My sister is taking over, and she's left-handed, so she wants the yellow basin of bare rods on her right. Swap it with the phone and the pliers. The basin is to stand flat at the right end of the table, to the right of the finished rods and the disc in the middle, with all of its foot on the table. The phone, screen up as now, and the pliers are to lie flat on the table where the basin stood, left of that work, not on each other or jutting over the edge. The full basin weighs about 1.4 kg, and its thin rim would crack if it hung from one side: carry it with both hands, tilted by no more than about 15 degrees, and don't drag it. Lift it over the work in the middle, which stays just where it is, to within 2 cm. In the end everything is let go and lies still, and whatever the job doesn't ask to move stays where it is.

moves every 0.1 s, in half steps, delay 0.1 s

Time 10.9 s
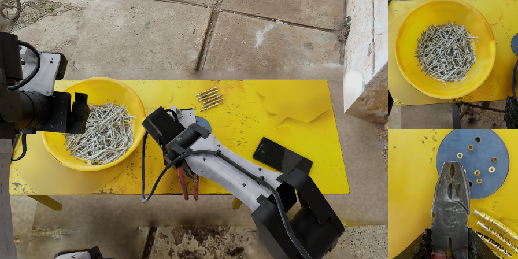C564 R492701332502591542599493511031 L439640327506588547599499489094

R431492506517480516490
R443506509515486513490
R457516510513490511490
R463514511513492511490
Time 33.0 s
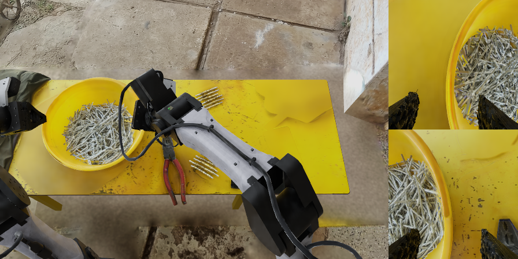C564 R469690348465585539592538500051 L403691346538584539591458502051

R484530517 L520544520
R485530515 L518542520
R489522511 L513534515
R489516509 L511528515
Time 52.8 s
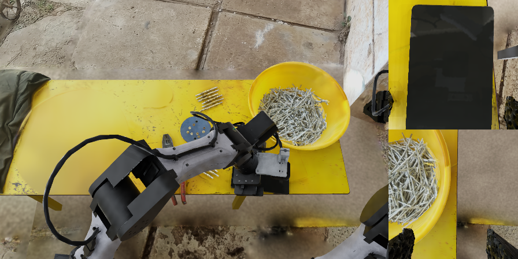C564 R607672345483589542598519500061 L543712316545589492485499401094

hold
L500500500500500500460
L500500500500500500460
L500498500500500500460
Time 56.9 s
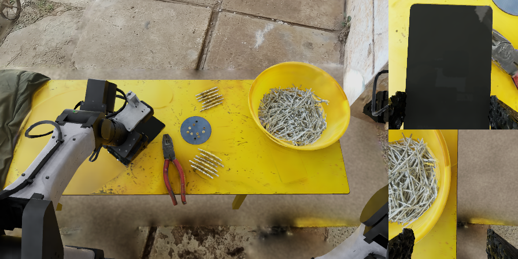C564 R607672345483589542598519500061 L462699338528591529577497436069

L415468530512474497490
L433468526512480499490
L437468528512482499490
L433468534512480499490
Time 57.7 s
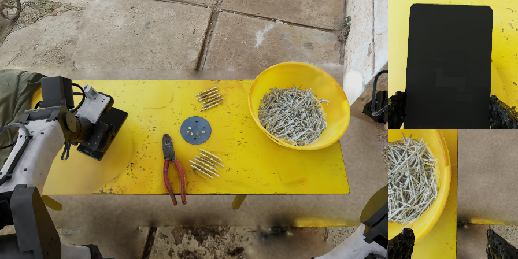C564 R607672345483589542598519500061 L441699342520591535591497458069

L416482544514474501490
L420498545516476501490
L436508542516480503490
L450514540516484503490
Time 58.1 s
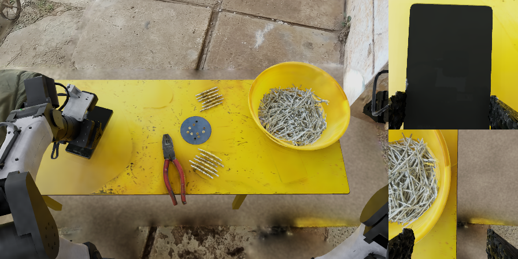C564 R607672345483589542598519500061 L430702345516592537595496470069

L465518531514488503490
L474518522512492503490
L480516518512494503490
L482512516512496503490
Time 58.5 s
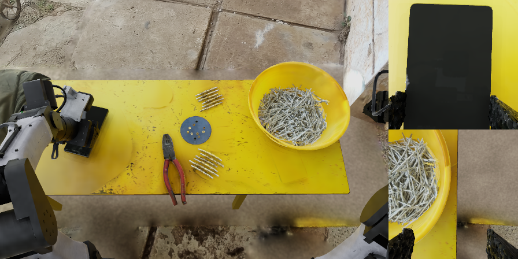C564 R607672345483589542598519500061 L428707347514591538596497472069

L480506516512496503490
L480502516512496503490
L482502516510496503490
L483504514510496503490
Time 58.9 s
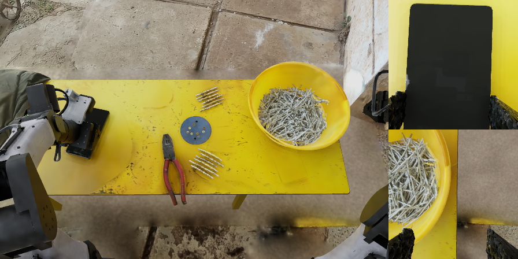C564 R607672345483589542598519500061 L428710347514591539596497473069

L483506512510496503490
L483500510510496503490
L483496508508496501490
L485494507506496501490
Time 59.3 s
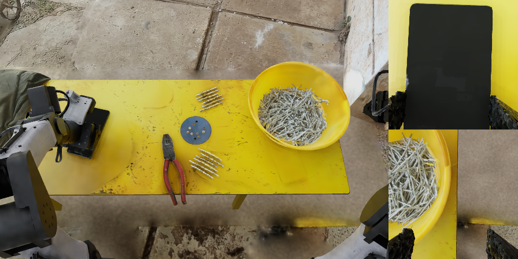C564 R607672345483589542598519500061 L427712348513590541596498473069

L485494507506496501490
L486494505504496500490
L486494505504496500490
L488494505
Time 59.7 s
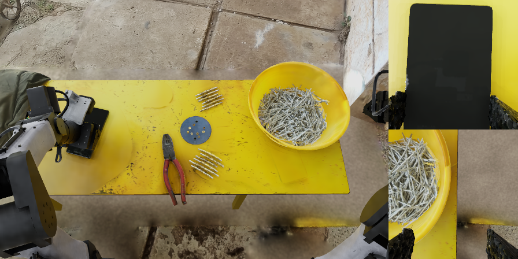C564 R607672345483589542598519500061 L427712348513590541596498473069

L493494505
L497494506
L499496506
L500496504
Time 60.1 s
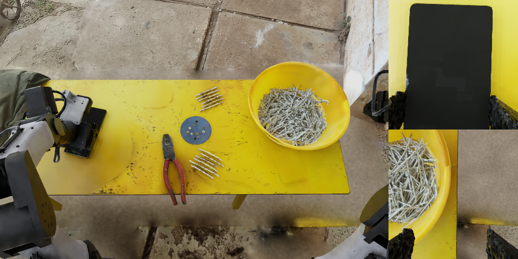C564 R607672345483589542598519500061 L425712349512590542597499474069

L500496502
hold
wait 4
L502498502502500500522
L502496502502500500523
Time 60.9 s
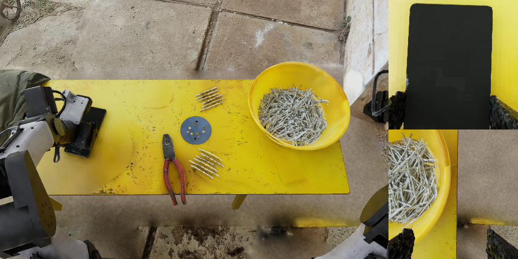C564 R607672345483589542598519500061 L425712349512590543597499475070

L502496502502500500520
L502498496
L503472494
L503444494
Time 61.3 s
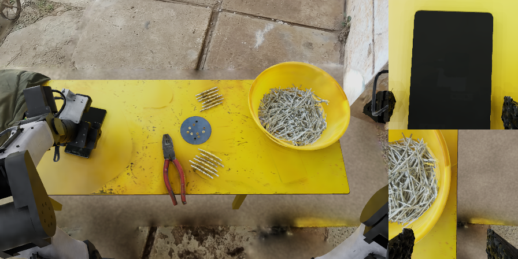C564 R607672345483589542598519500061 L425711350512589544597500475090

L521412488496494500500
L540388484496486500500
L561416469492482499500
L580458455486480501500
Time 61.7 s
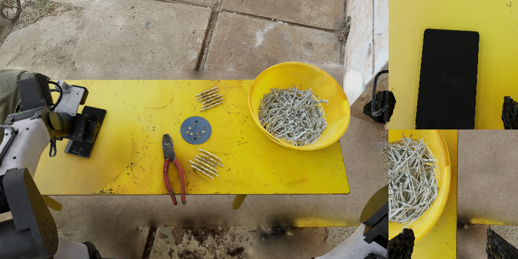C564 R607672345483589542598519500061 L429696350511587548598500478090

L581494445480476500500
L551512452480478502500
L545516450482474504500
L547514450483472507500
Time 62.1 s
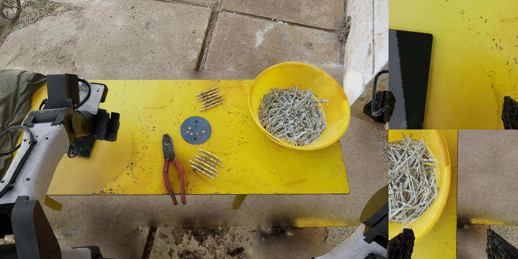C564 R607672345483589542598519500061 L442694346510589544599496485090

L567512446485474507500
L544508456489478507500
L538508457489474507500
L542510456489472509500
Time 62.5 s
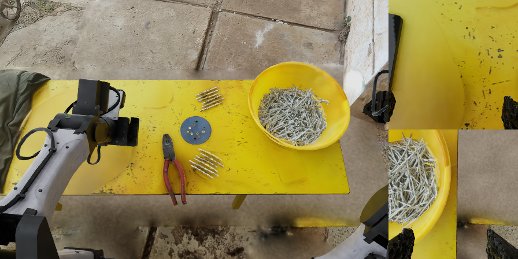C564 R607672345483589542598519500061 L453695341507591541600496493090

L559510449487472509500
L540508457489478509500
L530508459491474509500
L536506459491472511500
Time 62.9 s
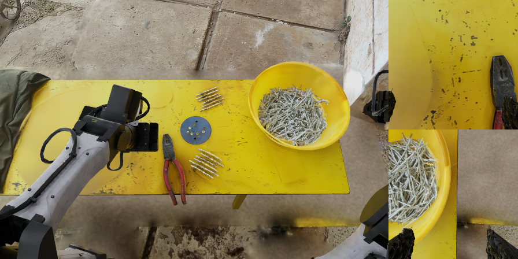C564 R607672345483589542598519500061 L464696337505592538600495499090

L552506457491472511500
L535504467493478511500
L522502478493476513500
L518502482495478514500
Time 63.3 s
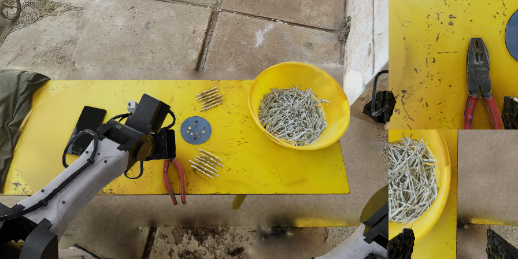C564 R607672345483589542598519500061 L474697331502593535599495509090

L524504480495480514500
L522504480495484514500
L507504487495486514500
L501502490497488516500
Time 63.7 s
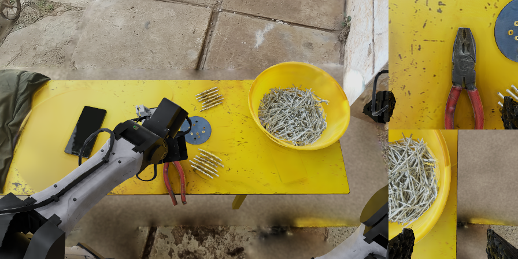C564 R607672345483589542598519500061 L480697328500594534599495516090

L499500490497490516500
L503500490497492516500
L501502490497494516500
L501502490499494516500
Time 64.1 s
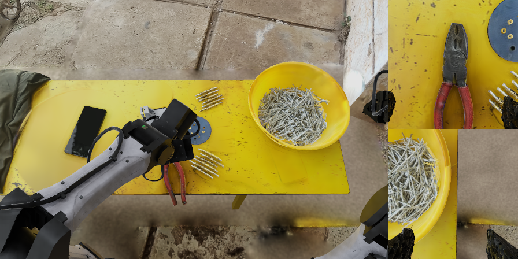C564 R607672345483589542598519500061 L483697328499594533598494519090

L499502488499494516500
L497502492499496516500
L490500495499496516500
L486502497499498516500
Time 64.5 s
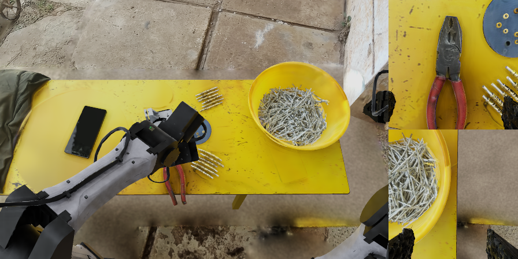C564 R607672345483589542598519500061 L485697327499595533598494521090

L486500497499498516500
L486502497499500516500
L486500497499500516500
L486502499499500514500
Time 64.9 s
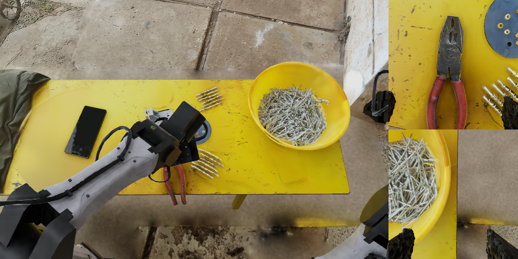C564 R607672345483589542598519500061 L485697327496595532598497522090

L488500499501500510500
L492500499501500506500
hold
hold
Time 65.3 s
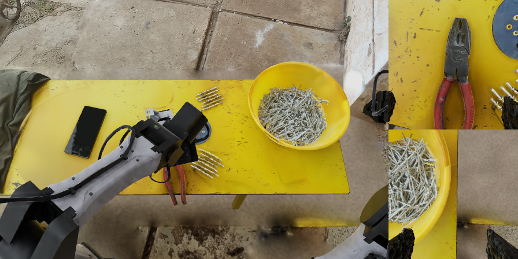C564 R607672345483589542598519500061 L483697326492594532598501522090

hold
hold
hold
L503524510498502500472
L506542519500502500472
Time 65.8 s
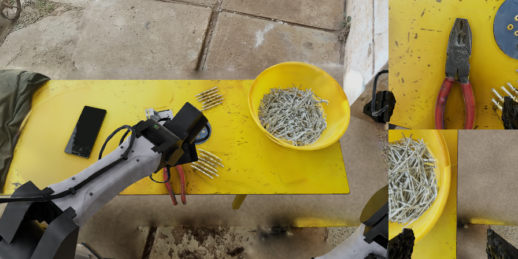C564 R607672345483589542598519500061 L483697326491594532598502522078

L506544519500502500485
L504546520
L500544520502504496500
L498544518
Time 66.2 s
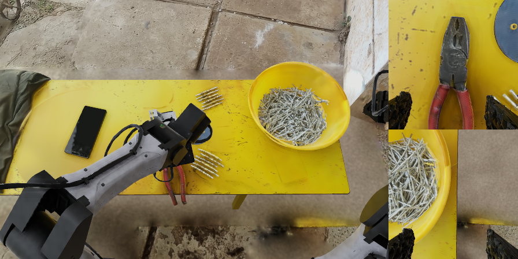C564 R607672345483589542598519500061 L485703328491594532598503521063

L496542518
L497534516
L497530514
L495530512
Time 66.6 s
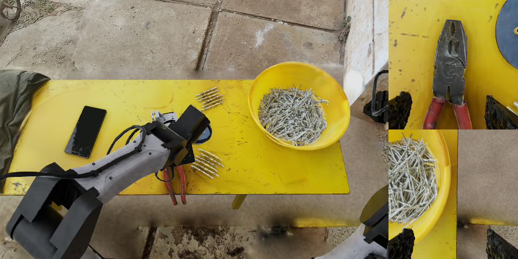C564 R607672345483589542598519500061 L485706330491594532598502521063

L495532510
L493534507
L493530505
L494524503
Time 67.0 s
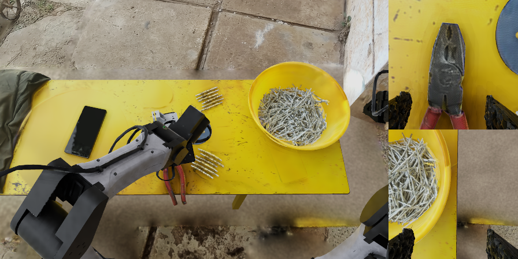C564 R607672345483589542598519500061 L485709331491594532598502521063

L494518503
L492516501
L492518501
L494514499
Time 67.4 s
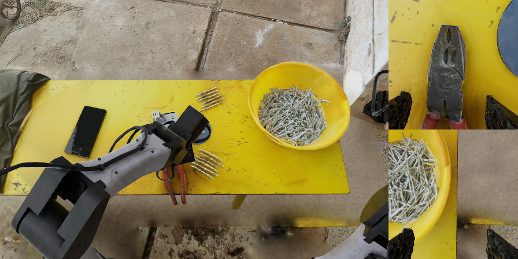C564 R607672345483589542598519500061 L484711332491594533598502521063

L500508500
L504504498
L504502498
hold
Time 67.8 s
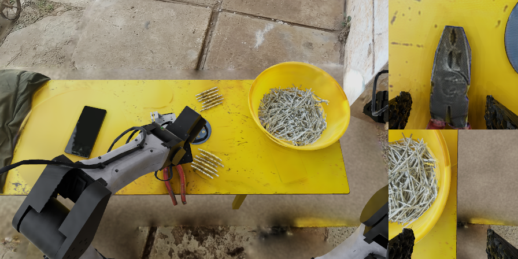C564 R607672345483589542598519500061 L484712332492594532598502520063

hold
hold
hold
hold
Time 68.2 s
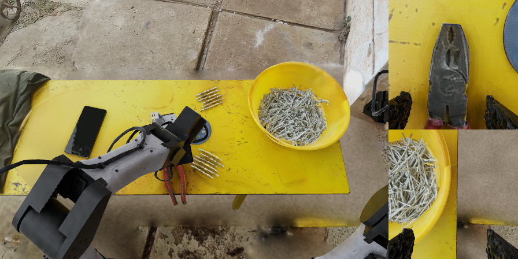C564 R607672345483589542598519500061 L484712332492594532598501519063

L498500500500500502460
L498500500500500502460
L498500500500500502460
L498500500500500502470
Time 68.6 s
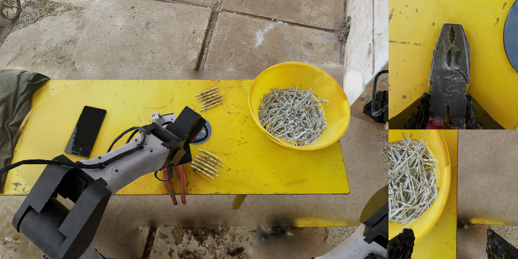C564 R607672345483589542598519500061 L484712332492594532598501519031

L498500500500500502470
L500500500500500502470
L498478500
L500454500
L487428513500508500490
L477402528502516498490
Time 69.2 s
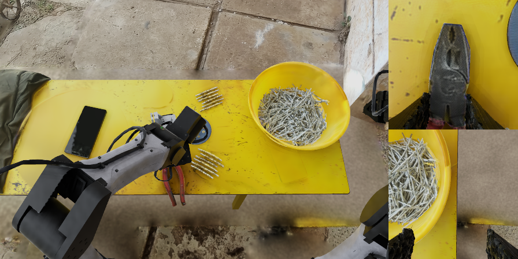C564 R607672345483589542598519500061 L483711330490595529598504519031

L459406550507522495490
L448414562511528493490
L448432560511530493490
L450444560509534493490
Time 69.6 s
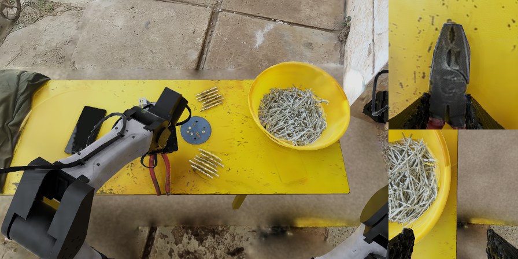C564 R607672345483589542598519500061 L474705337492596528599504513031

L456446566511536491490
L457446570513536491490
L457454574515536493490
L459464577513538493490
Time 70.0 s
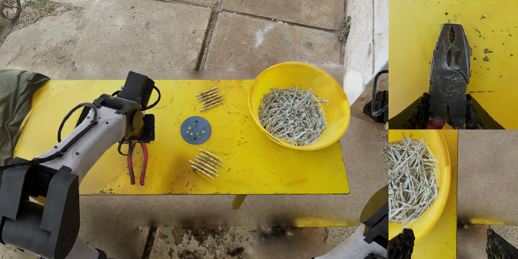C564 R607672345483589542598519500061 L460702345496596527600504501031

L470474570511534493490
L476486566513530493490
L487492559515524493490
L493494558517520492490
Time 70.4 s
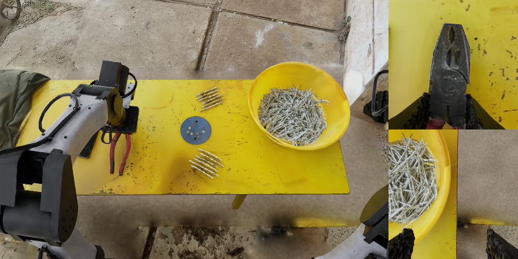C564 R607672345483589542598519500061 L453705350499597524600503491031

L501494552519514492490
L510492547519510492490
L514490541519508494490
L515496534517506493490
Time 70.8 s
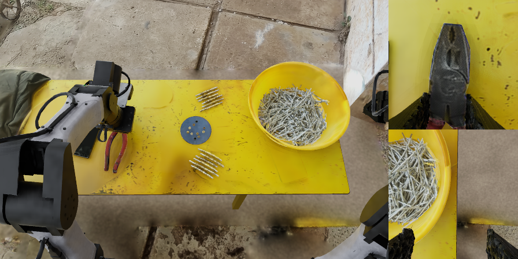C564 R607672345483589542598519500061 L451709353502597526599502485031

L514496527513504493490
L514498521513504493490
L512500521511504493490
L512500521513504493490
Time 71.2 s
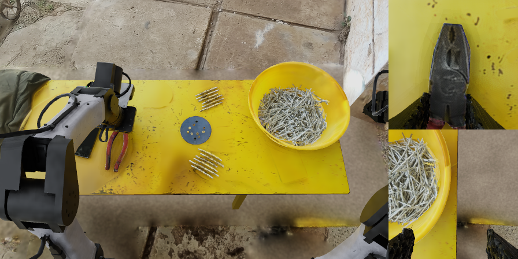C564 R607672345483589542598519500061 L451711354502596527599502484031

L512498523513504493490
L512496519511502493490
L511494515509502495490
L511494513507502495490
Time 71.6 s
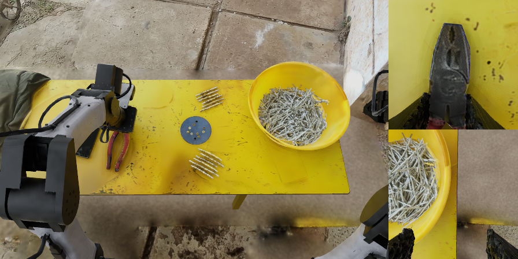C564 R607672345483589542598519500061 L451712355502596529599502484031

L511494511507502495490
L511494511507502495490
L509492511507502495490
L509492511505502494490
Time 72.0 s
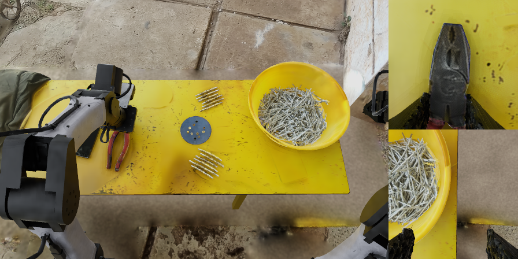C564 R607672345483589542598519500061 L452712355503595530599502484031

L507492509504502496490
L505492509
L503492508
L501494508
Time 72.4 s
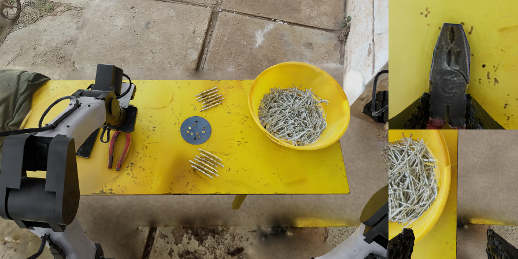C564 R607672345483589542598519500061 L452712356505595530599501483031

L501494506
L502494504
L502494504
L500494504
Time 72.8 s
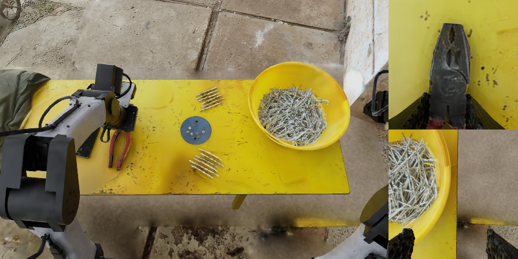C564 R607672345483589542598519500061 L452712356505595531599501483031

L500496502
L500496504
L500496502
L500496502
L500496502
L500496502
L500496502
L500496502
L500496502500500500536
L500496502500500500536
L500494502500500500530
L500496500
L500474498
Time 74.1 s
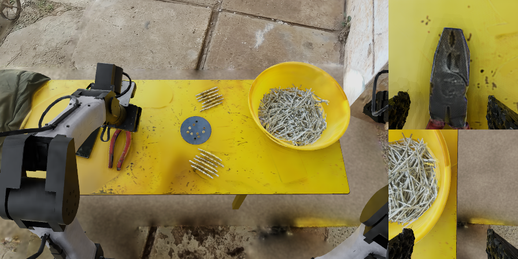C564 R607672345483589542598519500061 L453711357505595532599501483066

L498450496
L499422488
L498402476
L498404458494500499500
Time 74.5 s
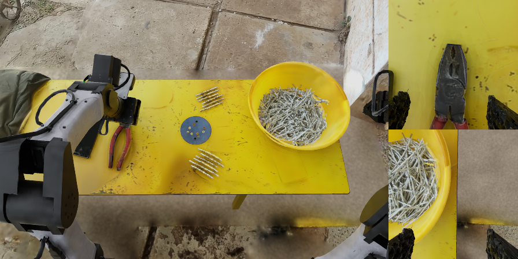C564 R607672345483589542598519500061 L453703360505594535599501483066

L497416444490500501500
L498442436486500501500
L498458436484500501500
L499482448484498501500
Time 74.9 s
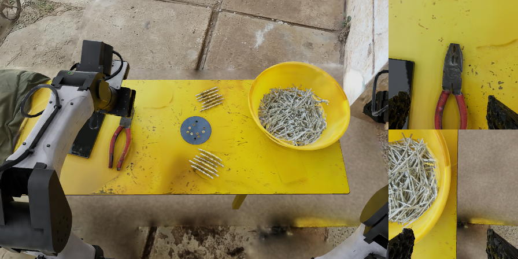C564 R607672345483589542598519500061 L452687356505593537599501483066

L500496460486498501500
L501502472488498499500
L502504478492498499500
L502502482492498499500
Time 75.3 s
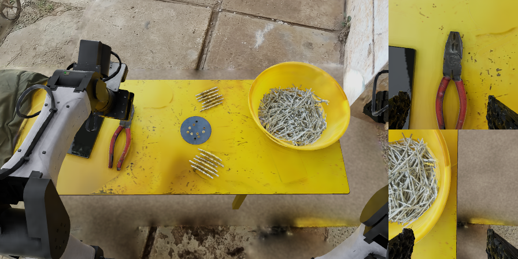C564 R607672345483589542598519500061 L452686353505594534599501483066

L502502482494500499500
L501500484
L503498490
L503500492
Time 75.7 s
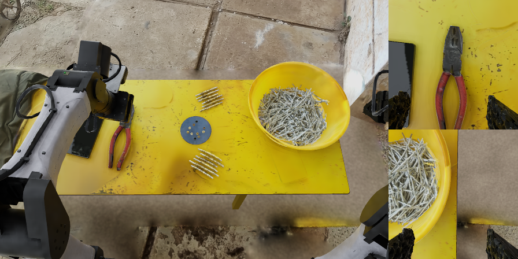C564 R607672345483589542598519500061 L452686351504595532599501483066

L502502496
L502502498
hold
hold
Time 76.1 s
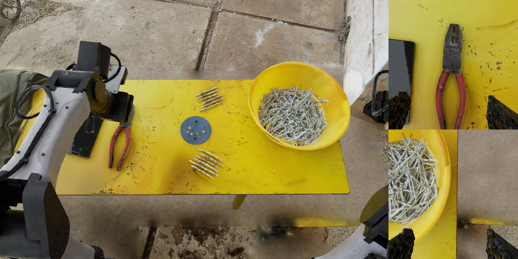C564 R607672345483589542598519500061 L452686351505595532599501483066

hold
hold
hold
hold
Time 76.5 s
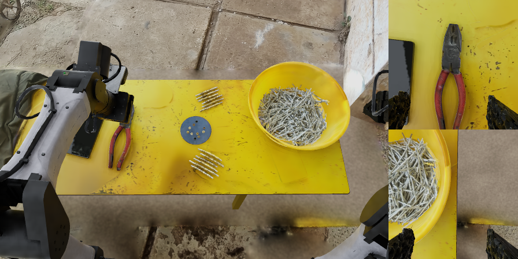C564 R607672345483589542598519500061 L452686351505595532599501483066

hold
hold
hold
hold
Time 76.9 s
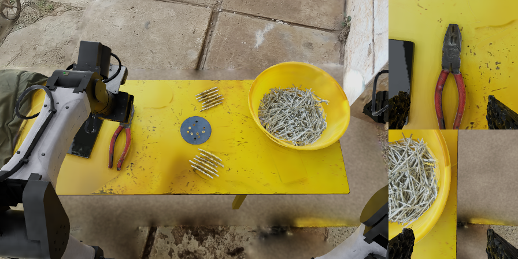C564 R607672345483589542598519500061 L452686351505595532599501483066

hold
hold
hold
hold
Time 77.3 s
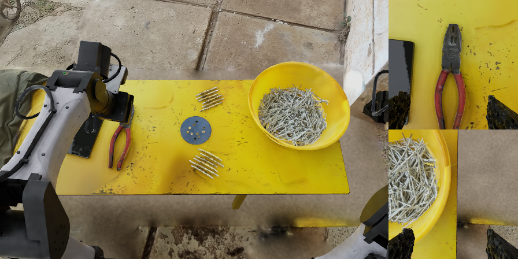C564 R607672345483589542598519500061 L452686351505595532599501483066

done
